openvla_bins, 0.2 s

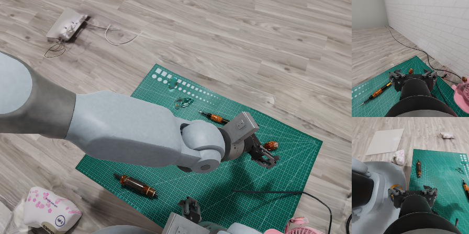R -17 260 590, -35 23 91, 42 -83 37, 101. L 260 66 693, 72 4 69, 39 80 -45, 102. Camera 762, -1 -41 -91

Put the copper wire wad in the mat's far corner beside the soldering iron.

128 128 128 128 128 128 255 127 127 125 128 128 128 254
